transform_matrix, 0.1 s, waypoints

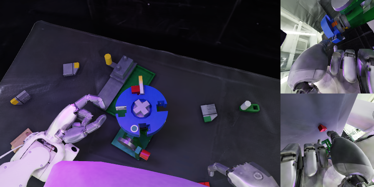R 271 -200 55, -15 51 -85, -96 -29 0, 36, tips -47 -71 200, -43 -113 200, -21 -75 99, -2 -79 92, 15 -87 82. L 366 149 189, 34 -94 5, 94 34 -4, 19, tips -43 83 195, -42 109 196, -20 75 102, 0 77 96, 19 83 84. Camera 187 3 796, 38 9 -92, 24 -97 0
right matrix: 0.245 -0.958 -0.150 0.271 -0.814 -0.287 0.505 -0.200 -0.527 -0.001 -0.850 0.055; gripper: 0.036; thumb: -0.047 -0.071 0.200; index: -0.043 -0.113 0.200; middle: -0.021 -0.075 0.099; ring: -0.002 -0.079 0.092; little: 0.015 -0.087 0.082
left matrix: -0.020 0.940 0.339 0.366 -0.056 0.338 -0.939 0.149 -0.998 -0.038 0.046 0.189; gripper: 0.019; thumb: -0.043 0.083 0.195; index: -0.042 0.109 0.196; middle: -0.020 0.075 0.102; ring: 0.000 0.077 0.096; little: 0.019 0.083 0.084

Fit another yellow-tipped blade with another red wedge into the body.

right matrix: 0.245 -0.958 -0.147 0.269 -0.813 -0.286 0.507 -0.199 -0.527 -0.005 -0.850 0.051; gripper: 0.038; index: -0.042 -0.113 0.200
left matrix: -0.022 0.940 0.340 0.366 -0.055 0.338 -0.939 0.149 -0.998 -0.039 0.044 0.189; gripper: 0.021; thumb: -0.043 0.084 0.195; index: -0.042 0.108 0.195; ring: 0.000 0.077 0.095
